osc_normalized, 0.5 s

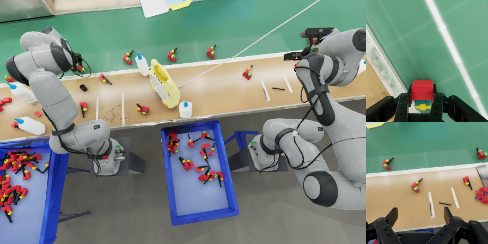R 347 -528 410, 48 1 -88, 0 -100 -1, 89. L 593 742 19, 0 0 -100, 93 -37 0, 38. Camera -221 25 1179, 32 -1 -95, -3 -100 0

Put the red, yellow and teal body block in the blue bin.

[0.000, 0.000, 0.000, 0.000, 0.000, 0.000, -1.00, -0.188, 0.030, 0.495, -0.003, -0.005, 0.042, 1.00]
